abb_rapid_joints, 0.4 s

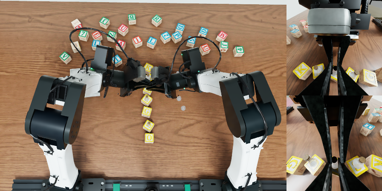R joints 17 122 63 -2 -62 -57, 352 7 45, -3 90 -43, 100 3 -2, 14. L joints -14 117 59 -3 62 55, 355 18 71, 3 -91 -41, -100 -4 2, 14. Camera 20 42 877, 34 -1 -94, 0 -100 2
T_ROB_R: MoveAbsJ [17.3,121.7,62.7,-1.5,-61.9,-57.1], vmax, fine, tool0;
T_ROB_R: g_MoveTo 13.8;
T_ROB_L: MoveAbsJ [-13.9,116.8,59.5,-2.8,62.5,55.3], vmax, fine, tool0;
T_ROB_L: g_MoveTo 14.4;

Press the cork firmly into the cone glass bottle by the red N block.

T_ROB_R: MoveAbsJ [17.3,121.7,62.7,-1.6,-61.9,-57.2], vmax, fine, tool0;
T_ROB_R: g_MoveTo 10.3;
T_ROB_L: MoveAbsJ [-14.0,114.9,58.9,-2.4,62.4,55.2], vmax, fine, tool0;
T_ROB_L: g_MoveTo 15.2;
